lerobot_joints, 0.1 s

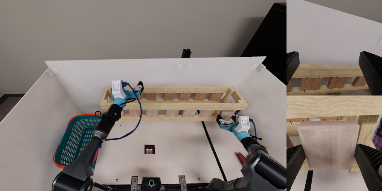R joints -51 91 -39 -69 -48 44, 382 -468 311, 95 -3 -32, -4 -100 -2, 77. L joints -18 82 -73 -44 1 28, 469 140 539, 95 -30 -10, -26 -93 27, 94. Camera -49 71 1009, 67 1 -74, -1 -100 -2
{"right_j1.pos": -50.9, "right_j2.pos": 90.8, "right_j3.pos": -39.2, "right_j4.pos": -69.0, "right_j5.pos": -48.1, "right_j6.pos": 43.6, "right_grip.pos": 81, "left_j1.pos": -17.9, "left_j2.pos": 81.9, "left_j3.pos": -72.9, "left_j4.pos": -44.1, "left_j5.pos": 1.4, "left_j6.pos": 28.1, "left_grip.pos": 99}

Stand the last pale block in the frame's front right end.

{"right_j1.pos": -50.7, "right_j2.pos": 90.3, "right_j3.pos": -39.7, "right_j4.pos": -68.7, "right_j5.pos": -47.9, "right_j6.pos": 43.2, "right_grip.pos": 39, "left_j1.pos": -17.9, "left_j2.pos": 81.9, "left_j3.pos": -72.9, "left_j4.pos": -44.1, "left_j5.pos": 1.4, "left_j6.pos": 28.1, "left_grip.pos": 100}
